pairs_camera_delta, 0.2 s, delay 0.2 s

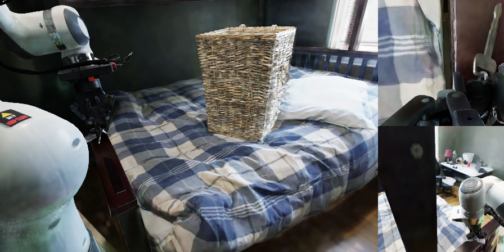R -283 0 668, 24 95 19, -88 29 -37, 29. Camera 552, -9 -89 -45

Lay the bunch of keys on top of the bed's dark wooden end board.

position x=+0 y=+21 z=+11 rotation rx=+0.1 ry=-0.2 rz=+0.0 grip=-29
